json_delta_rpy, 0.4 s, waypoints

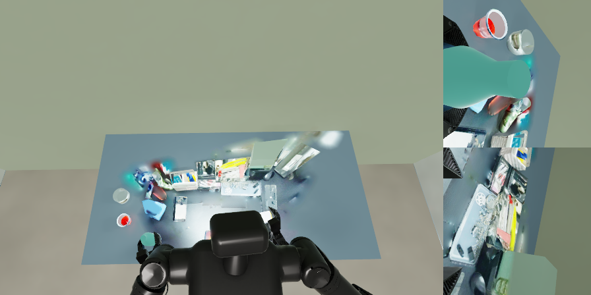R 233 -157 215, 77 32 -55, 37 -93 -1, 103. L 114 415 174, 78 32 -54, 38 -92 1, 63. Camera 39 38 1516, 39 -1 -92, -2 -100 0

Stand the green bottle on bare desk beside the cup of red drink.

{"right": {"position": {"x": 0.0, "y": -0.1, "z": 0.0}, "rotation": {"roll": -0.1, "pitch": 0.0, "yaw": 0.0}}, "left": {"position": {"x": -2.9, "y": 148.2, "z": -0.2}, "rotation": {"roll": 0.4, "pitch": 0.1, "yaw": 14.0}, "grip": 0.22}}
